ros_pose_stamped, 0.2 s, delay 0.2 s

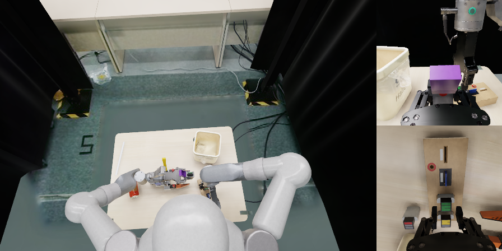R 282 -106 86, 0 0 -100, -21 98 0, 31. L 341 -2 149, 0 -100 0, -100 0 0, 30. Camera 48 -8 1299, 46 -1 -89, -6 -100 -2
right_pose: {position: {x: 0.2823, y: -0.1062, z: 0.0859}, orientation: {x: 0.106, y: -0.994, z: -0.002, w: 0.001}}
right_gripper: {position: 0.0311}
left_pose: {position: {x: 0.3405, y: -0.0017, z: 0.1491}, orientation: {x: 0.500, y: -0.498, z: 0.501, w: 0.502}}
left_gripper: {position: 0.0299}

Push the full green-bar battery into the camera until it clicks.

right_pose: {position: {x: 0.2818, y: -0.1073, z: 0.0807}, orientation: {x: 0.110, y: -0.994, z: 0.001, w: 0.001}}
right_gripper: {position: 0.0306}
left_pose: {position: {x: 0.3405, y: -0.0017, z: 0.1491}, orientation: {x: 0.500, y: -0.498, z: 0.500, w: 0.501}}
left_gripper: {position: 0.0000}
